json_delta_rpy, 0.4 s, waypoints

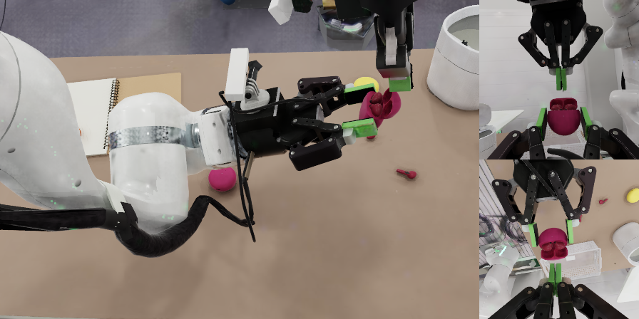R 402 -106 310, -4 -24 -97, 98 -19 1, 3. L 404 -80 260, -10 -93 36, -99 10 0, 49. Camera -12 18 694, 61 10 -78, 7 -99 -8

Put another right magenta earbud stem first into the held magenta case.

{"right": {"position": {"x": -5.8, "y": -27.8, "z": -40.7}, "rotation": {"roll": 28.3, "pitch": -4.3, "yaw": 2.1}, "grip": 0.05}, "left": {"position": {"x": -1.8, "y": 1.9, "z": 2.8}, "rotation": {"roll": 18.0, "pitch": -1.9, "yaw": -0.1}, "grip": 0.11}}
